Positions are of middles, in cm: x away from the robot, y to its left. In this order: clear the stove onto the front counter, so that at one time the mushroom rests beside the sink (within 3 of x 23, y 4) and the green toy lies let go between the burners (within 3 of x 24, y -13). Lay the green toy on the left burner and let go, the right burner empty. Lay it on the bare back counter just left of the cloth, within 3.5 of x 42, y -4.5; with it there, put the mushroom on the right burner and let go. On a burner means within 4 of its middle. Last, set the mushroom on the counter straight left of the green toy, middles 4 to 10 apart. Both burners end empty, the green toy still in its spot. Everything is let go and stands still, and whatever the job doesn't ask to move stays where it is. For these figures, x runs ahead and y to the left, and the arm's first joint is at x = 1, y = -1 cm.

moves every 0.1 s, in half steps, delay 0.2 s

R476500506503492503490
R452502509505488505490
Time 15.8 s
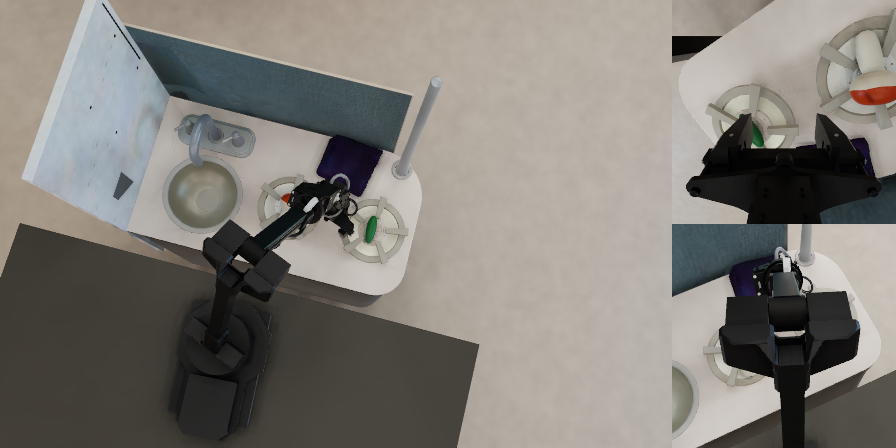C580 R501802305507599491428512568056

R438500509504484507494
R428498515504478507500
R436498517506480508500
R447498514505484505500
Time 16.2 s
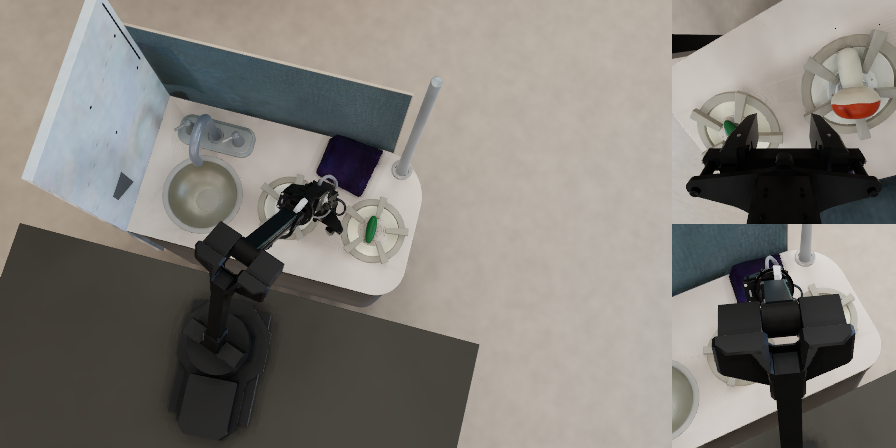C580 R495803305505600493424509565047

R469498507501492502500
R472500505501494504500
R472500505503494505500
R472500505501492502500
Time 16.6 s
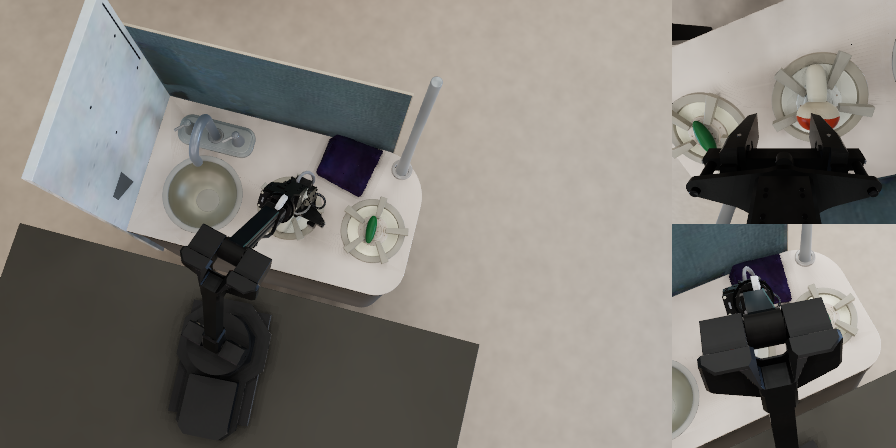C580 R486803308503600497417504556046

R476500506501494502500
R476500504501494502500
R479500503
R480498505501496502500
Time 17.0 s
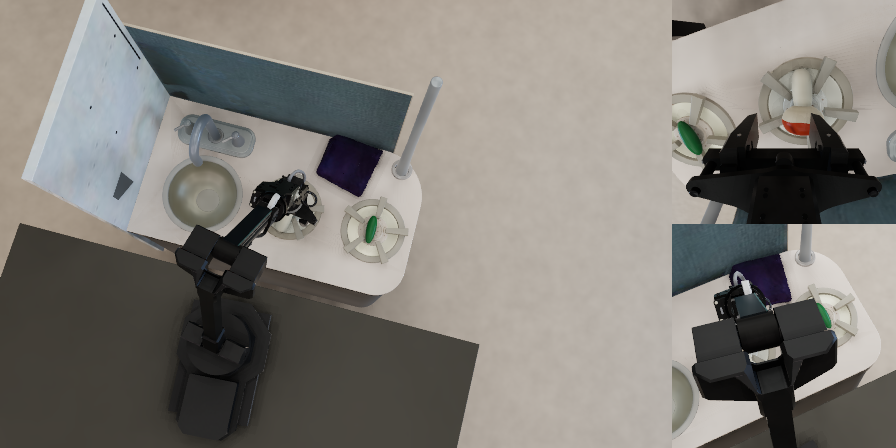C580 R482803309502600499415502552046

R478498505501496504500
R485500502
R490500500
R492500498
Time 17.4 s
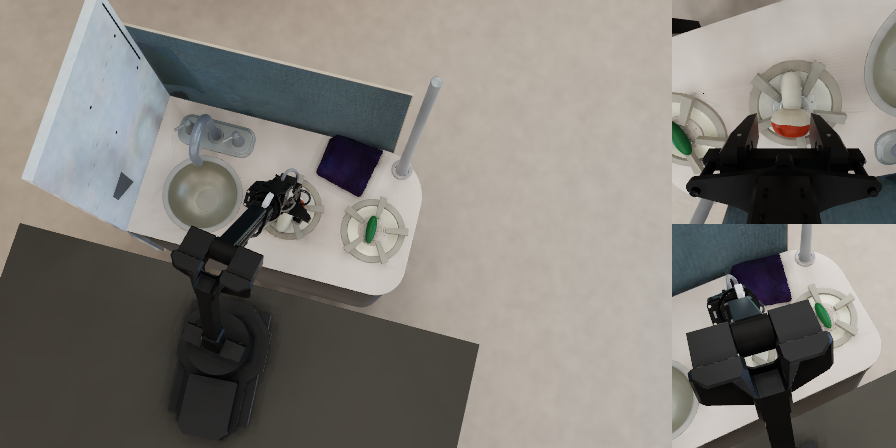C580 R479803310501600500413501550046

R494500501
R494500501
R494500501
R496500501
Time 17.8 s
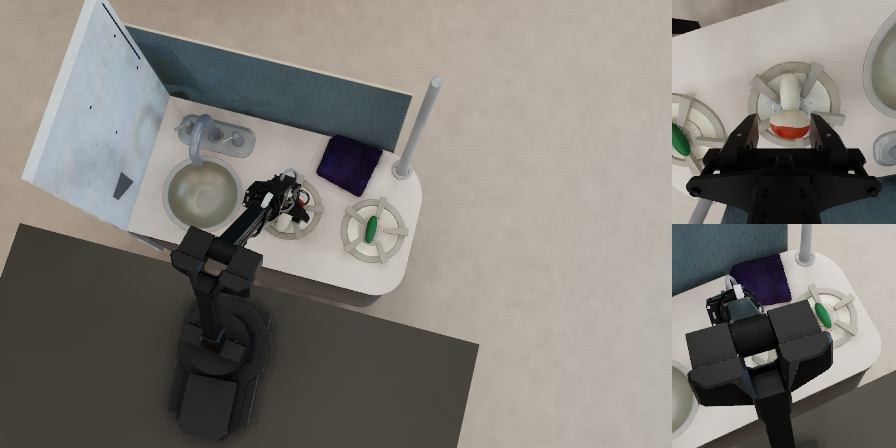C580 R478803310501600499413501550046

hold
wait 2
R498520500
R496542499
R495564497500502500500
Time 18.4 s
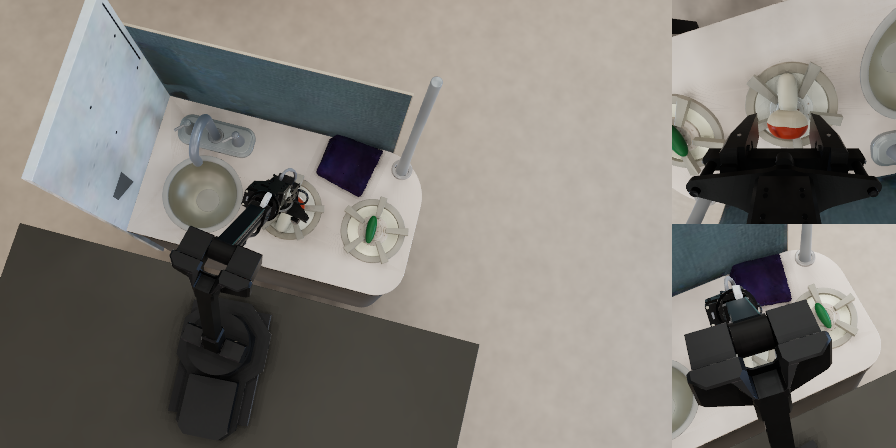C580 R478803310500600500413500550046

R492578492
R494552490493504502500
R496542491493504502500
R499542496
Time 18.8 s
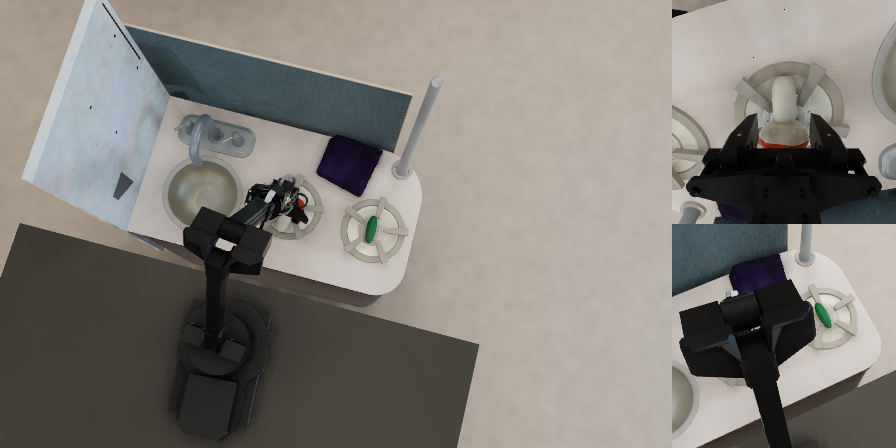C580 R477813311501600502413500549046

R498536493
R497522495
R500510500500502500465
R501504502502502500465
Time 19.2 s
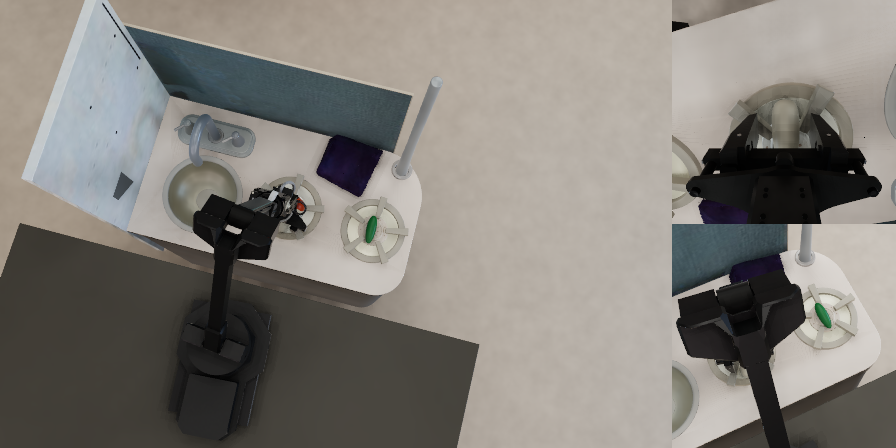C580 R476820309500600499413500549046

R502504500500504500479
R502506499498504500487
R502506499500500500488
R500504498500502500488
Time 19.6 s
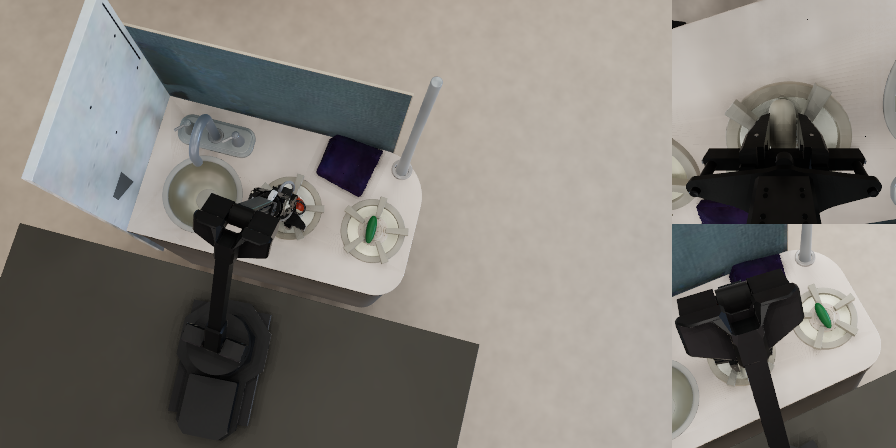C580 R476820309499600500413500549024

R500484498
R499464498
R492448500
R484440500
R488460499
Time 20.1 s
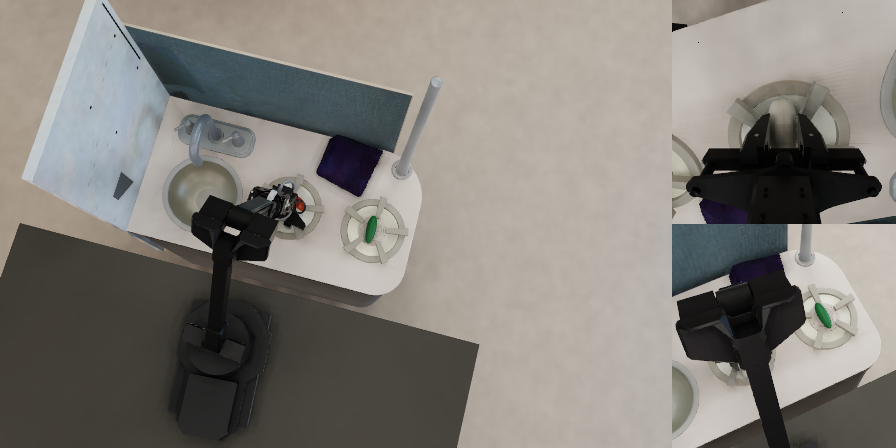C580 R476817309499600500414500551023

R494482501
R497494497
R497496497
R497494497
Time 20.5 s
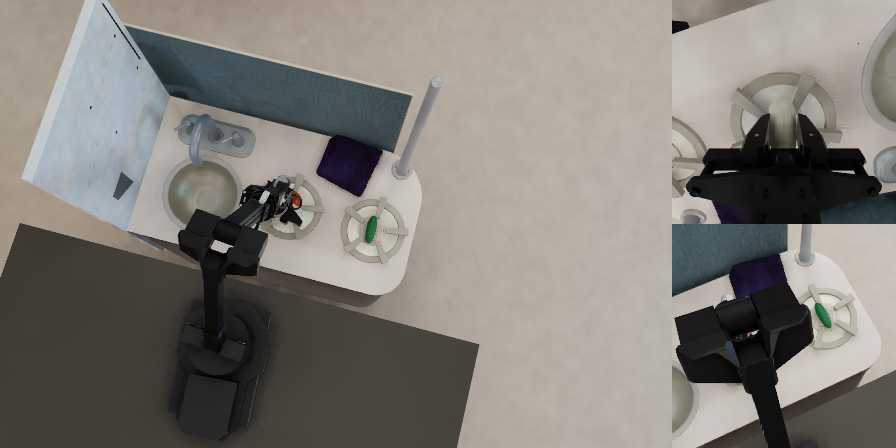C580 R475812310500600501414499551023

R497494497
hold
hold
hold
R478498490496490501490
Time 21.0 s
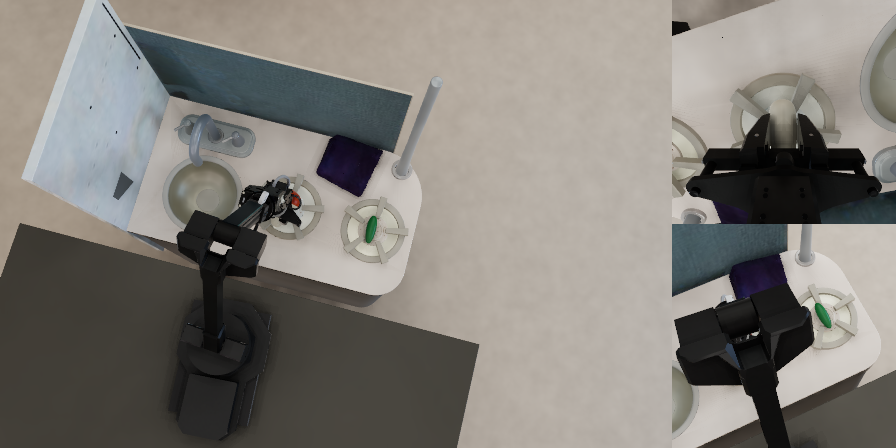C580 R474811310500600501414499551023

R453498480491482504490
R438498474488476505490
R432498475488474505490
R445498480493480504490
R451518482493478504490
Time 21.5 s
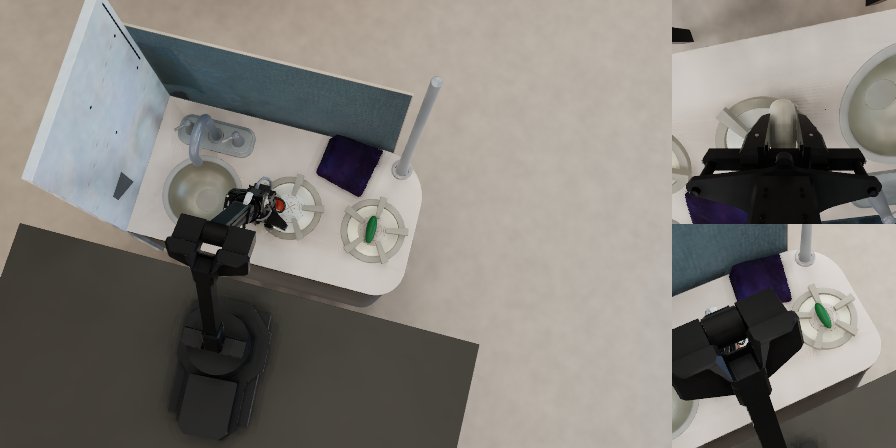C580 R467811306498600495409500542023

R449536479489474503490
R461530484491480504490
R480538491495490503490
R494548499498496501490
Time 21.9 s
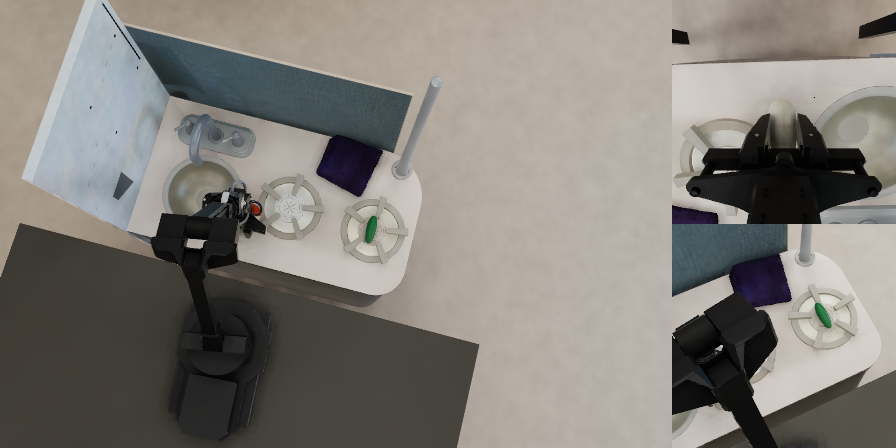C580 R456814302497599488404500527023

R497540495
R498524493
R498510501502498500520
R499506504502498500520
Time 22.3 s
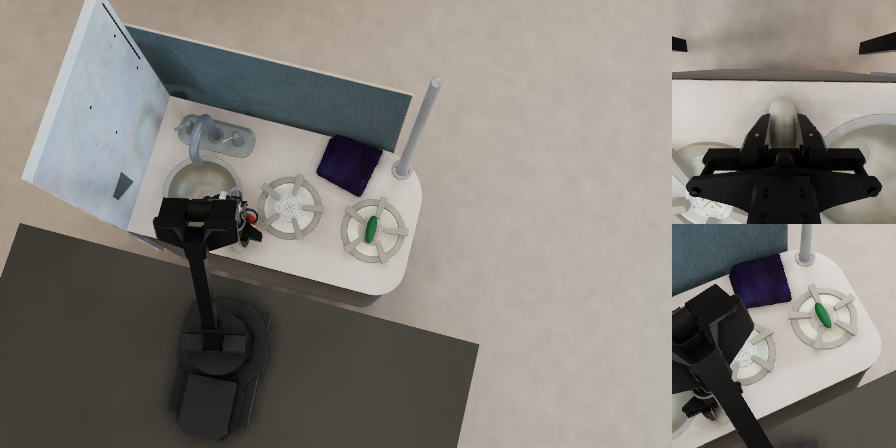C580 R454820299496599483403501524023

R499504504500498502513
R500504502
R499504504
R501504502
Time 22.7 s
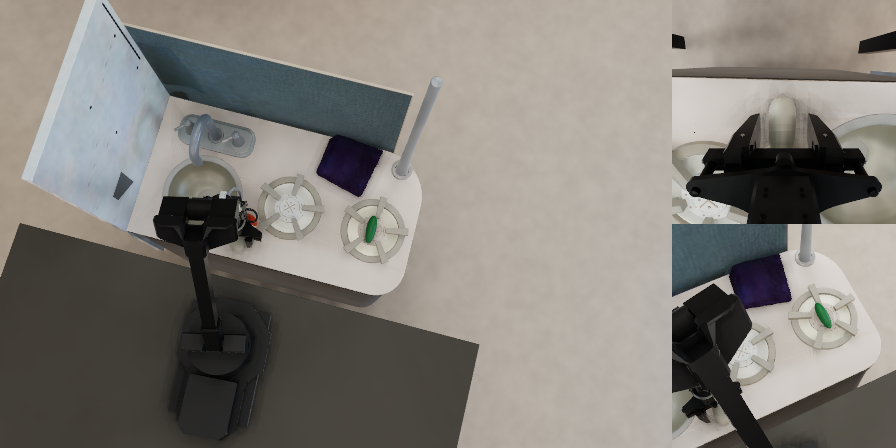C580 R454821300496599484403500523042

hold
R500482500
R500464500
R500450502
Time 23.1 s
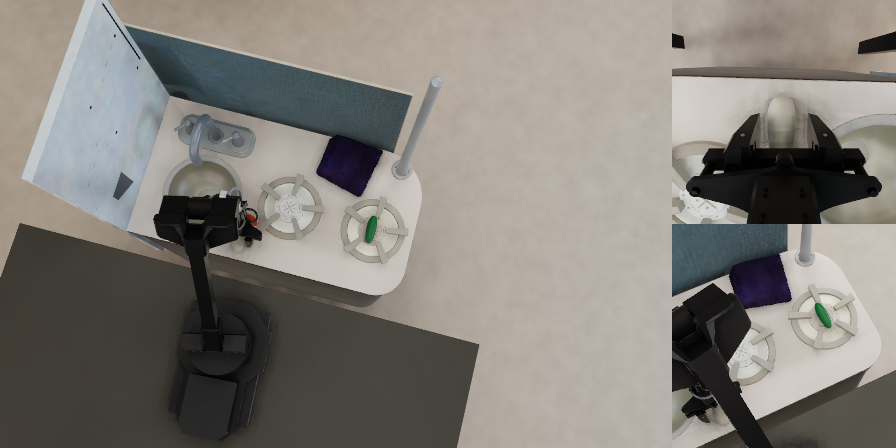C580 R454821300496599484403500523042

R501440504
R501462502
R500486502
R501496496
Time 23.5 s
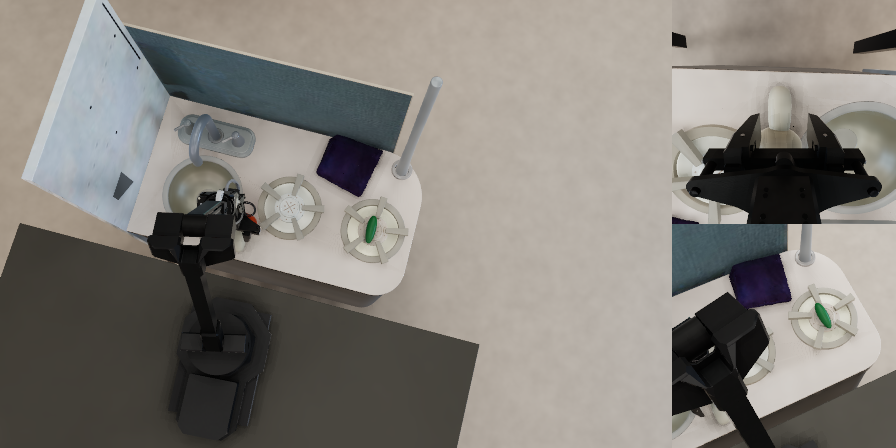C580 R453813302495599485403499523042

R501498496
R501498496
R500496498
hold
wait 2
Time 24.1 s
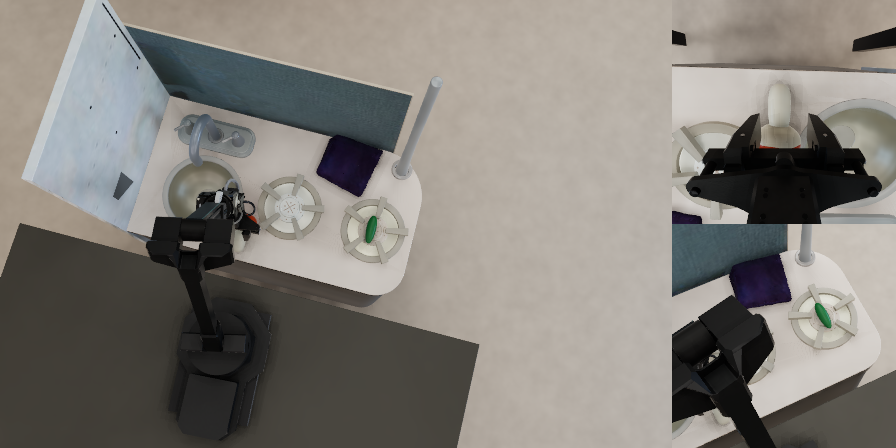C580 R453812302495599485403499522042

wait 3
R518488500498500500494
R537474499496500501494
R559474504496504501500
R577480507496506501500
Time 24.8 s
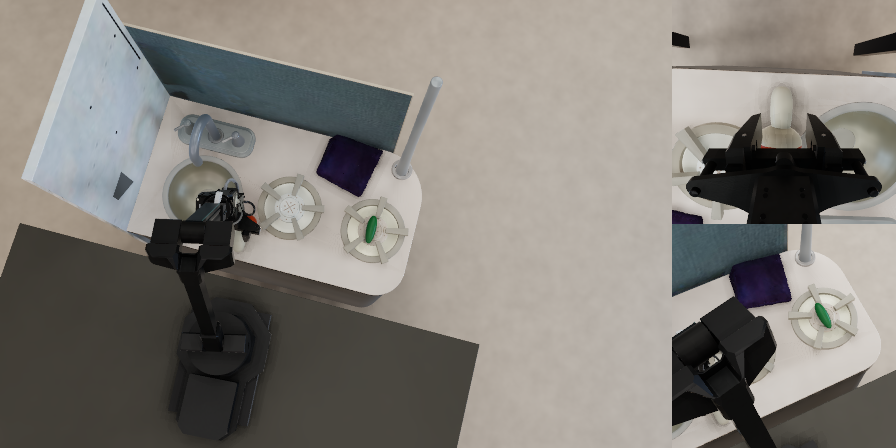C580 R454810300496598483402500520038

R579486505495506503500
R579494507496508501500
R583502506496508501500
R586506503493506502500
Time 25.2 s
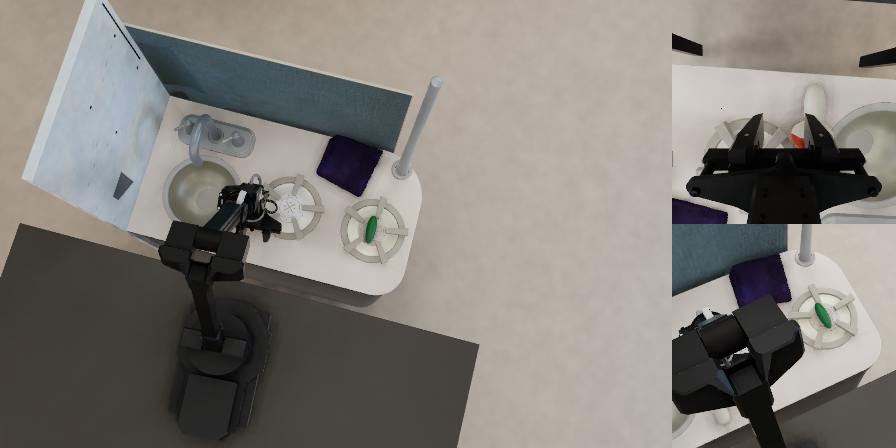C580 R465806300495597477402500519036

R585512496491506502500
R585512496491506502500
R583512498491506502500
R585512498493506502500
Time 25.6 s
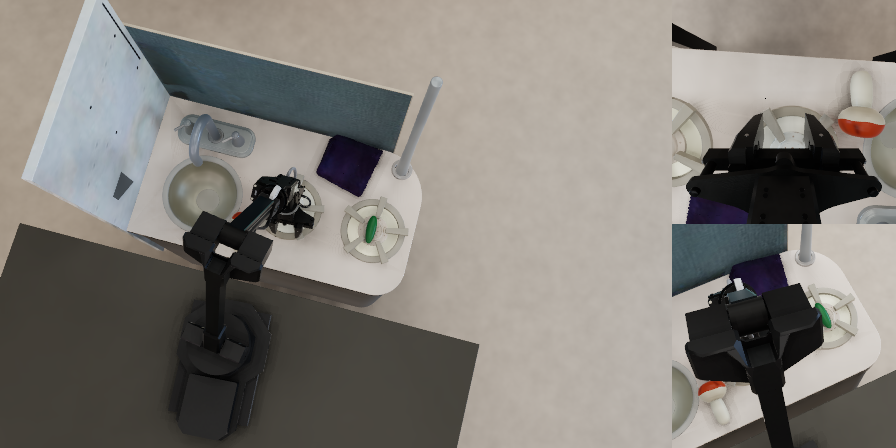C580 R480806302495596473402500519036

R584512494491506504500
R584512494491506504500
R584514494493506502500
R576514492493506502500
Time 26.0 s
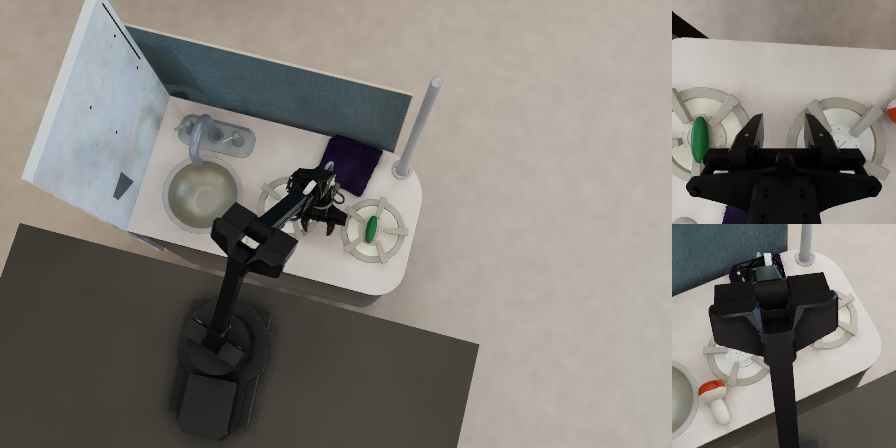C580 R495807303493594467402500520036

R564512491493504502500
R554510491495504503500
R537508491
R531508489
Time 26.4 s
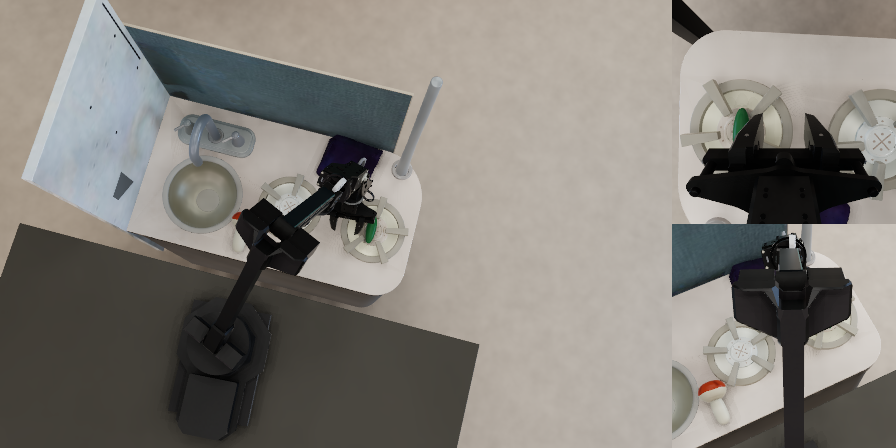C580 R506809304493592463402501520036

R533506492498502501500
R531506489
R527508490
R526508488498504501500
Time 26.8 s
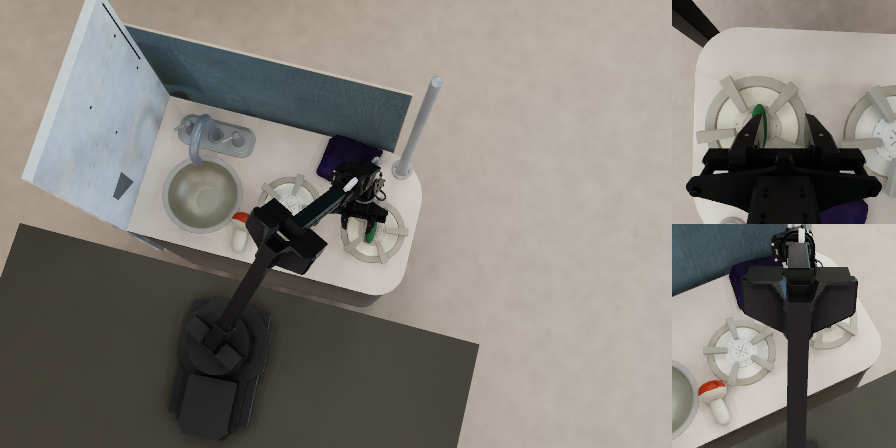C580 R512809304492592461402500521036

R525506490
R525506490498502501500
R523506489
R517508490
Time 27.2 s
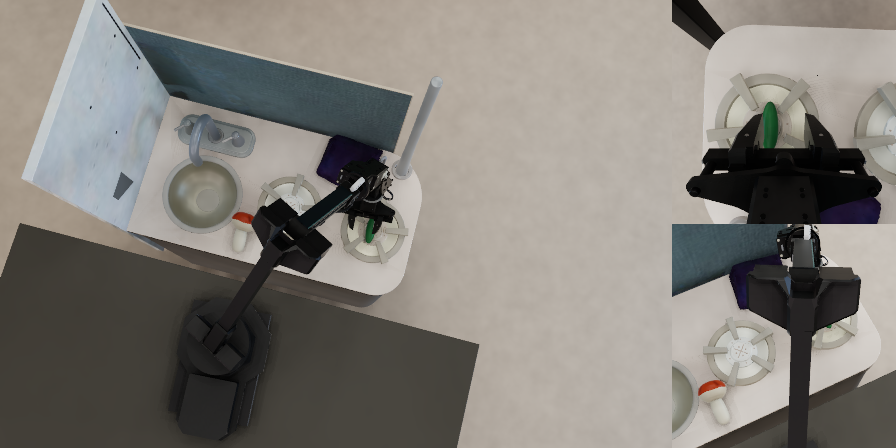C580 R515809304492591460402501521036

R513506489
R511506488
R511504488
R509504488
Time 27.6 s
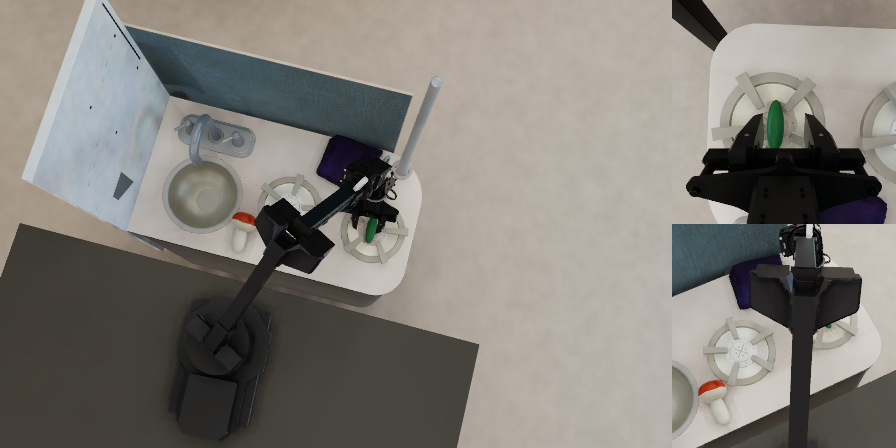C580 R517810304492591459402501521036

R511504488
R508504492
R503502495
hold
hold
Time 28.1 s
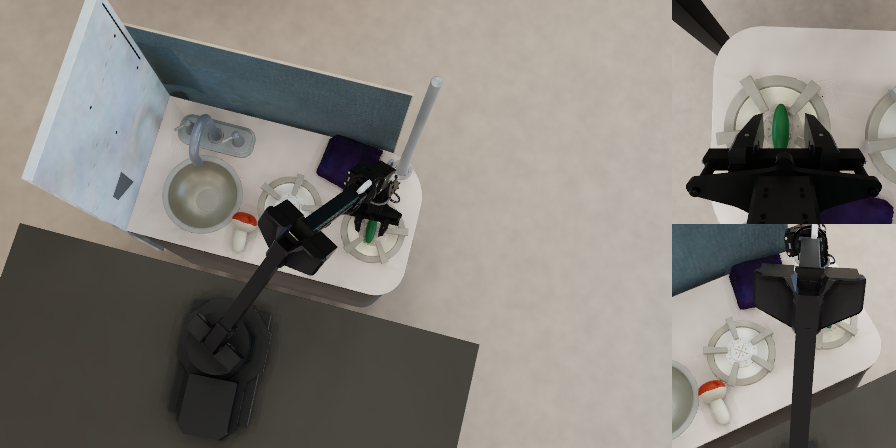C580 R518810303491591459402500522036

hold
R504520501
R506542499
R504550499
R502550500
R502532500
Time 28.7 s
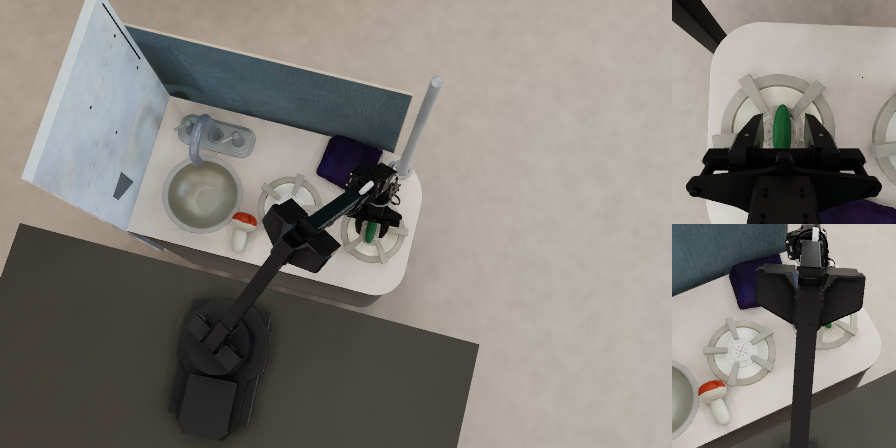C580 R518814303490590458402500522036

R500518500
R501506502500502498473
R501502502502502500473
R501502502502500500485
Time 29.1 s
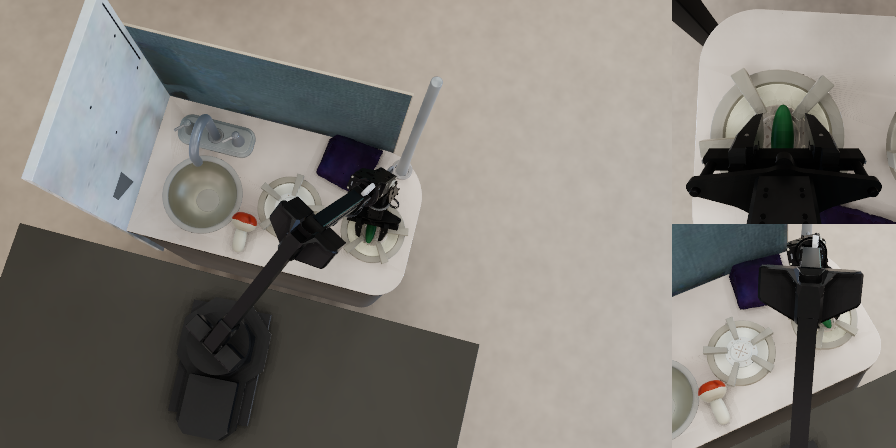C580 R518820302490590458402499521030

R501502502500502498491
R501500502500502498491
R500500502500500500491
R500482502
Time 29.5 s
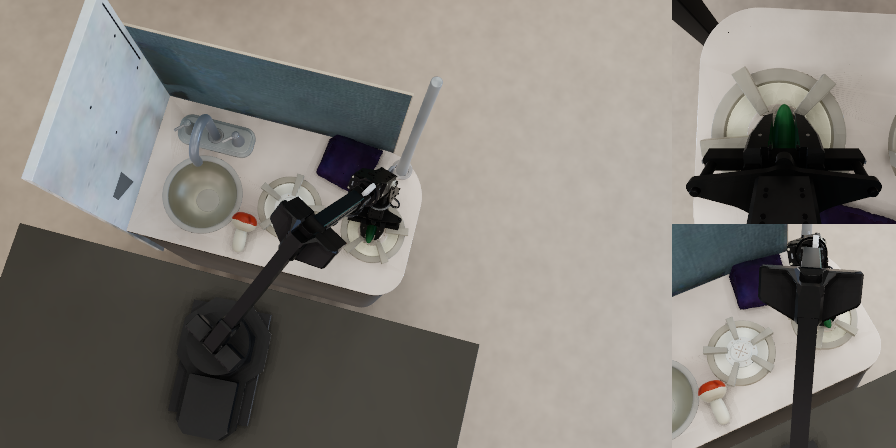C580 R519821302490590458402499521019

R498462501
R488450497
R482438498
R488460499
R495482505
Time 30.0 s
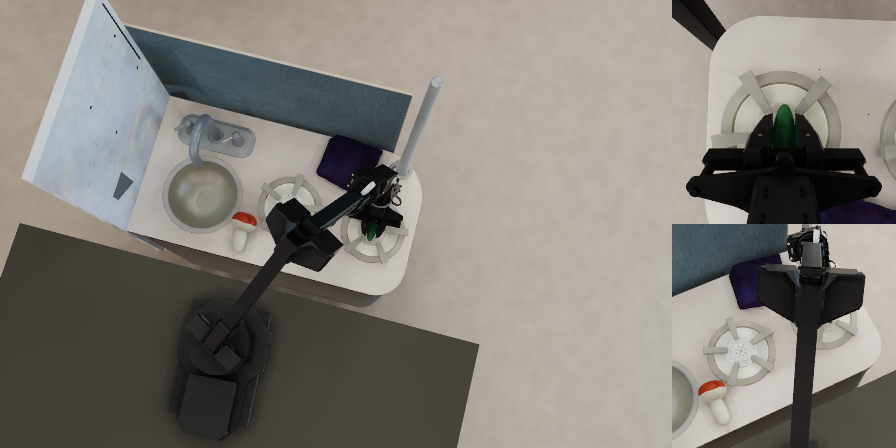C580 R519816303491591459402500522019

R495494505
R493496502
R494496501
R495496503
R497496503
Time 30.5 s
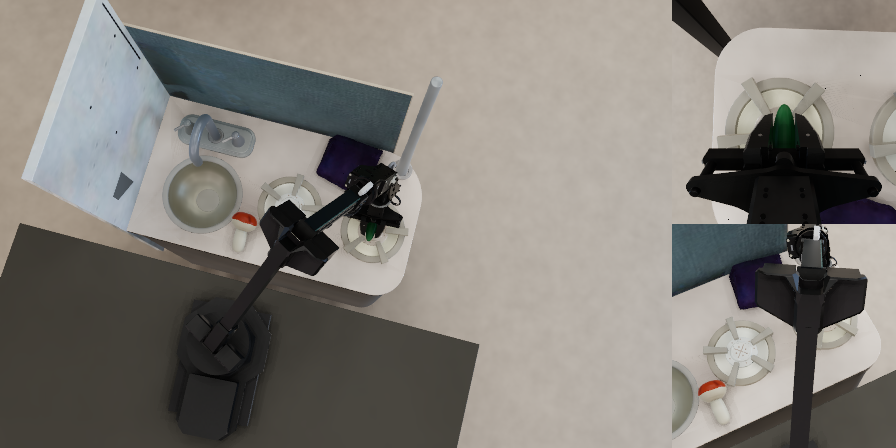C580 R518811302491591459402501522019

R497498503
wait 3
R475498494500504500490
R451498488
R435498486502506499490
R428500491502506499490
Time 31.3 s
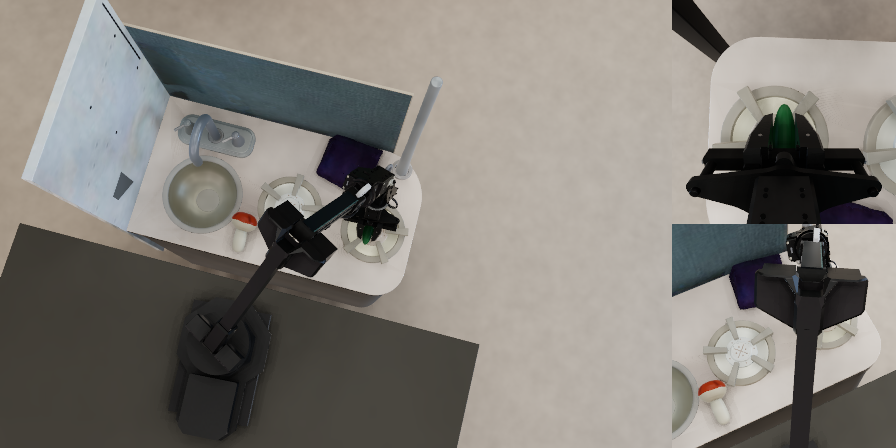C580 R516811299489590458403499523019

R433500496500502500490
R443522498500502498490
R449544498502504499490
R456542495
